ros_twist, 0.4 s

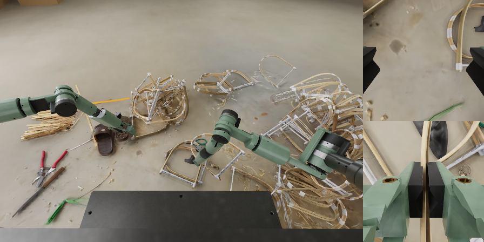R 514 -93 135, 26 10 -96, 60 -79 8, 4. L 619 258 228, 19 -41 -89, -38 -87 32, 74. Base. Camera 106 -1 899, 66 0 -75, 0 -100 0

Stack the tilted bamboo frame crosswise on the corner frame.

right_twist: {linear: {x: -0.044, y: 0.231, z: -0.034}, angular: {x: 0.34, y: -0.09, z: 0.92}}
right_gripper: {position: 0.000}
left_twist: {linear: {x: 0.000, y: 0.000, z: 0.000}, angular: {x: 0.00, y: 0.00, z: 0.00}}
left_gripper: {position: 0.075}
cmd_vel: {linear: {x: 0.000, y: 0.000}, angular: {z: 0.000}}
